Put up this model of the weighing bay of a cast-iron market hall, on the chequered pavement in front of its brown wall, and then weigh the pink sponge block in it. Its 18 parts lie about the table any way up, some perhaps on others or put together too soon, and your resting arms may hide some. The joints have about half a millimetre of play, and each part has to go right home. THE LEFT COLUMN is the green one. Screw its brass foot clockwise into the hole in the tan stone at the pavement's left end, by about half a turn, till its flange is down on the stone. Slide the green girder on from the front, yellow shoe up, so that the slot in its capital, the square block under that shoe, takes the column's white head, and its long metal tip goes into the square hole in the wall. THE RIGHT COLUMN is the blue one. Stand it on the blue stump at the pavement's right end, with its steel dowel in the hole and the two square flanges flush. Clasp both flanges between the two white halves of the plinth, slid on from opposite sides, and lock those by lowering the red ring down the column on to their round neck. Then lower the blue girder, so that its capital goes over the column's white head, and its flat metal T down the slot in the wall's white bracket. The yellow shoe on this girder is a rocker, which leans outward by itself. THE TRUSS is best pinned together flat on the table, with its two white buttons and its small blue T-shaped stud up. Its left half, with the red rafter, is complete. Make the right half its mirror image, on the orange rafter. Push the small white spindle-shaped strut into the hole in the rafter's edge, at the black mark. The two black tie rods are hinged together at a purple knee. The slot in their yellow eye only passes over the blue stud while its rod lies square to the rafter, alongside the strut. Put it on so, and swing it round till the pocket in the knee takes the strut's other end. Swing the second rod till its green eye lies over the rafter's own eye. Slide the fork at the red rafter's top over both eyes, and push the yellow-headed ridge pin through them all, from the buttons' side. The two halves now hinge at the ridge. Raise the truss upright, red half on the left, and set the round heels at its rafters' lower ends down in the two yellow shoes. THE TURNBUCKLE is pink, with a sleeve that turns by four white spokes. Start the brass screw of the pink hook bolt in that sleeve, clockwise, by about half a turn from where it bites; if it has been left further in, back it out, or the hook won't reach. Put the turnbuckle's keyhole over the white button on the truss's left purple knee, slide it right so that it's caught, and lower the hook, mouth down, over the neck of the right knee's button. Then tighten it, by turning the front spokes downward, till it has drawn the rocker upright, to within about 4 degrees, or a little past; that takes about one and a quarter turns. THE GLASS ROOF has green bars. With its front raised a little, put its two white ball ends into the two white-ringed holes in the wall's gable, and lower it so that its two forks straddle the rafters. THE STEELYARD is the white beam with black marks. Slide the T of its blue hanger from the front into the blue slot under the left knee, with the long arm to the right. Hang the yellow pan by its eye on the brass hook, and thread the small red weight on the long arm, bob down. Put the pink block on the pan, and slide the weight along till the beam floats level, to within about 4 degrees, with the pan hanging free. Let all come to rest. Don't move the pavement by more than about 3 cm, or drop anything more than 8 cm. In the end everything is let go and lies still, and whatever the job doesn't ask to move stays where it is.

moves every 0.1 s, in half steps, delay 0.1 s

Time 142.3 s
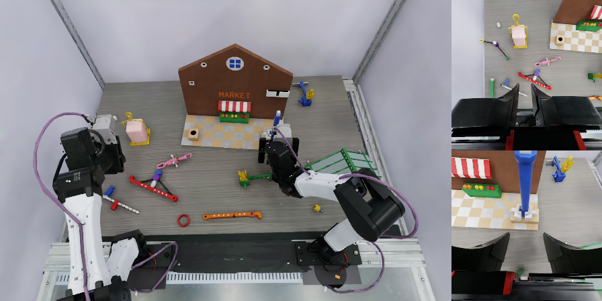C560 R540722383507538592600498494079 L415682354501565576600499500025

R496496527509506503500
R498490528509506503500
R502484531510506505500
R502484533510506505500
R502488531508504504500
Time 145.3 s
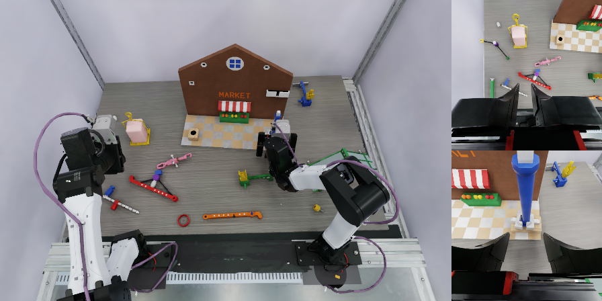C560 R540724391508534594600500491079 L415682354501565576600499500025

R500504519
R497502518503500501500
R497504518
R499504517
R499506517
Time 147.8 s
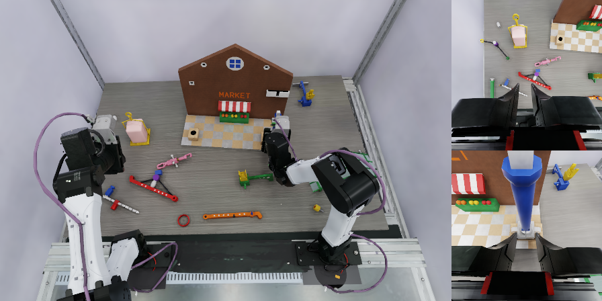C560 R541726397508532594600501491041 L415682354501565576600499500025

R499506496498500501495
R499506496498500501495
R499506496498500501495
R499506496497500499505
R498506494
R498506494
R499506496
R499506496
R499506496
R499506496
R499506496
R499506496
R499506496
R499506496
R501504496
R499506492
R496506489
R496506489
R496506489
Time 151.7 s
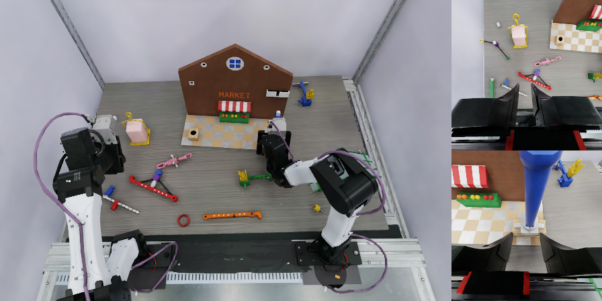C560 R538728395507535594600499492062 L415682354501565576600499500025

R514494506
R514494506
R514494506
R514494506
R514494506
R509494503
R509492503
R508490506
R507488508505502503500
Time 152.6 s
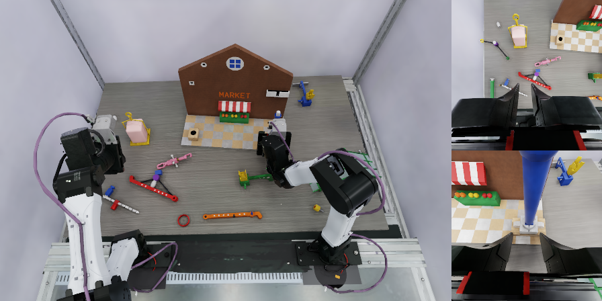C560 R539729395508535593600499492062 L415682354501565576600499500025

R507488508505502503500
R507488508505502503500
R505478488505502503500
R503470472505502503500
R500464462505502503500
R500464473505502503500
R494472475
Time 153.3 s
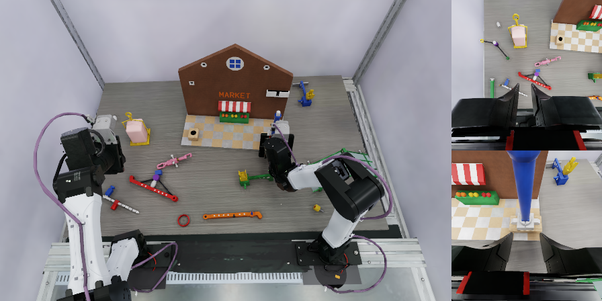C560 R540726391508534594600500491062 L415682354501565576600499500025

R498486473
R498490469
R497488472
R498486475
R501488477
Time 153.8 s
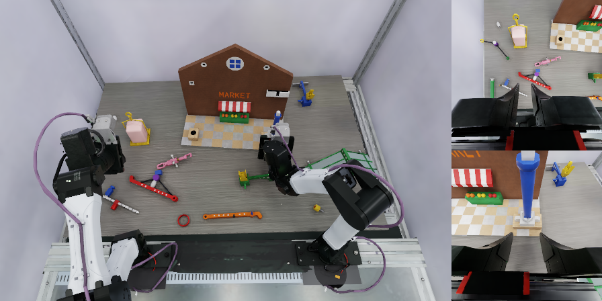C560 R539723387508533594600501492062 L415682354501565576600499500025

R501490477
R501490479
R501494485
R503496489
R501498491
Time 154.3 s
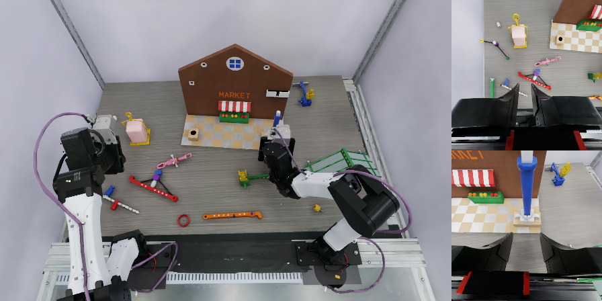C560 R539721385508533594600501491062 L415682354501565576600499500025

R499498492
R500498494
R500496494
R500496494
R500496494
R500496494
R498496494
R499496496
hold
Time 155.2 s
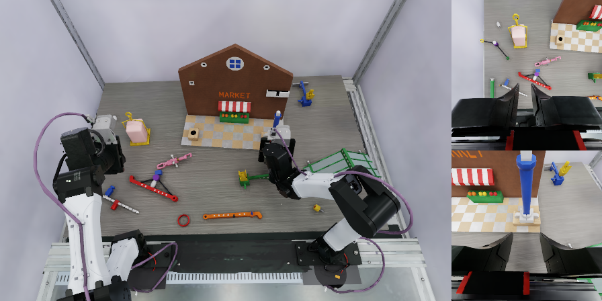C560 R539721384508533594600500491062 L415682354501565576600499500025

hold
hold
R479486480500488500507
R458474461497476499507
R450470455497472499505
R440470450495466497500
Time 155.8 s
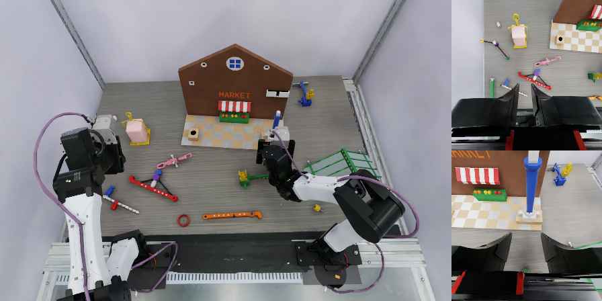C560 R536718381504533594600501496068 L415682354501565576600499500025

R437482447492462494500
R442492449489462491500
R439486446491458490500
R436482445491456490500
R435480449491458492500
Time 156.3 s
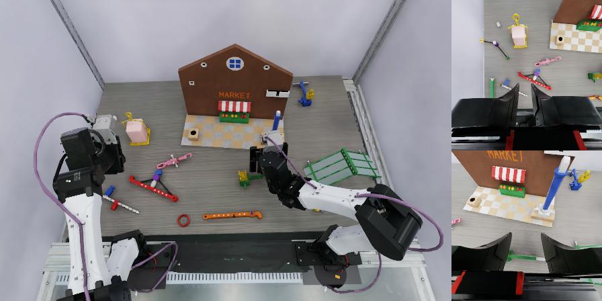C560 R526712371486534593599501514068 L415682354501565576600499500025

R428474447494456494500
R425466449494456494500
R428464454496460495500
R425464451497458497500
R424468447497456497500
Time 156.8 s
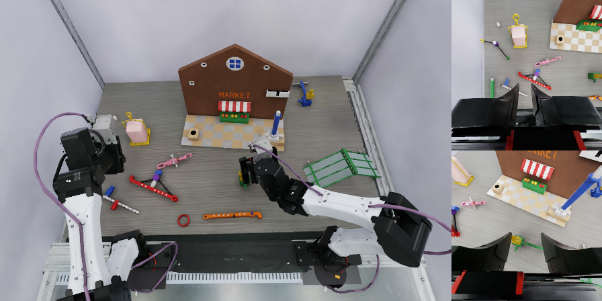C560 R516708361467538586593499536068 L415682354501565576600499500025

R432476452495460497500
R427478448497456497500
R422480445497454499500
R429482449497458499500
R424490447498456501500
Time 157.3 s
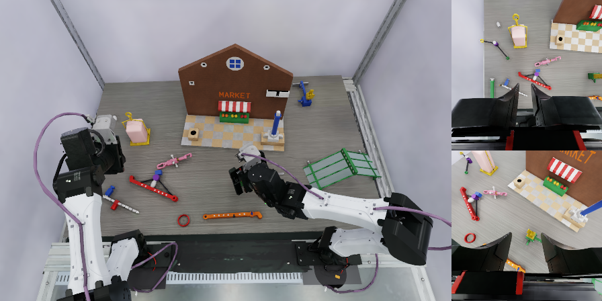C560 R505707351450542576583498555068 L415682354501565576600499500025

R420498446500454500500
R425502451500458500500
R418508447501456502500
R415506445502454506500
R417502451502458508500
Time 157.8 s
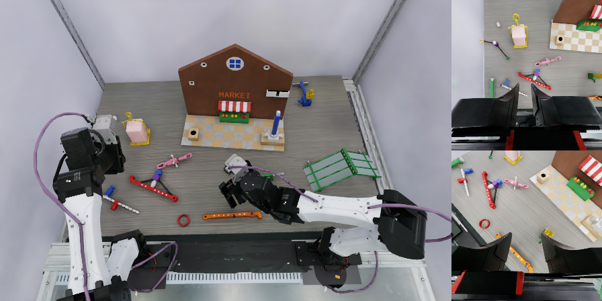C560 R496710342437546563570498572068 L415682354501565576600499500025

R414508448502456508500
R413510444502454508500
R418508449503456510500
R415508443503454510500
R411504440504452511500
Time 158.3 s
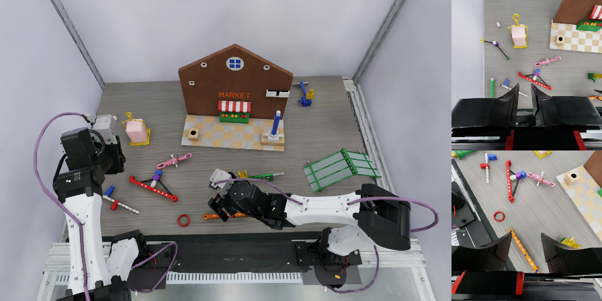C560 R486716332426548547553498585068 L415682354501565576600499500025

R415502445504456511500
R410502443502454512500
R409496447503456516500
R411492453503460516500
R421498462503466516500
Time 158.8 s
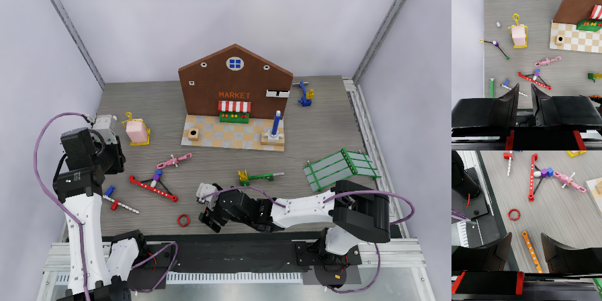C560 R476723323418549530534499594068 L415682354501565576600499500025

R429498476502474514500
R436498485503480516500
R446492488504484513500
R451488491504486513500
R451486493504486513500
